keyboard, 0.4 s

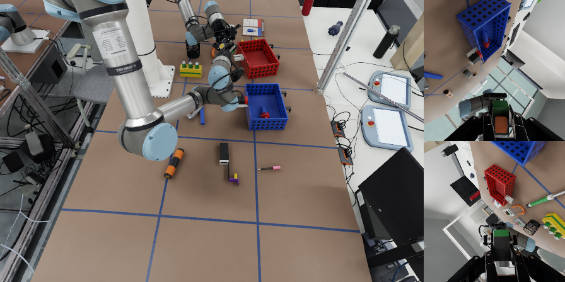R 72 703 1019, 13 24 96, -68 73 -9, 35. L 87 719 1039, 28 14 -95, 68 -73 9, 35. Camera 1014, 1 82 58, 100 -1 0

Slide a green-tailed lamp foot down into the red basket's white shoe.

R> x35 L> z21
